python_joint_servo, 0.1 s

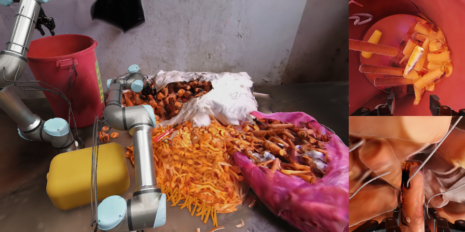R joints -30 -157 -27 -77 69 -191, 664 360 102, 39 -4 -92, 85 -36 38, 44. L joints 132 -105 65 -67 -89 -3, 180 666 614, 20 20 -96, -71 71 0, 56. Camera -88 -784 982, 52 61 -61, 76 -65 0
right.servo_j([-0.531, -2.732, -0.467, -1.345, 1.211, -3.327])
right.gripper.move(0.044)
left.servo_j([2.299, -1.831, 1.138, -1.169, -1.556, -0.049])
left.gripper.move(0.056)

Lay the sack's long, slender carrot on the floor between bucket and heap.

right.servo_j([-0.528, -2.733, -0.467, -1.340, 1.214, -3.327])
